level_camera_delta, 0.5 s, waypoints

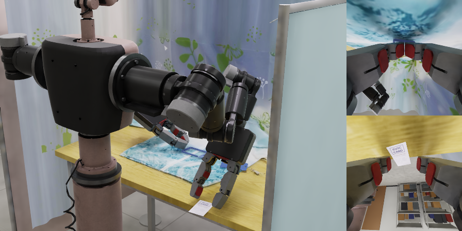R 106 721 1242, -41 80 -43, 69 -4 -73, 79. L 59 725 1703, 76 50 -41, 47 0 88, 3. Camera 752, 0 33 95, 100 0 0

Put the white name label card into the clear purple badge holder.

R487497493501487503497 L500500499501500501499
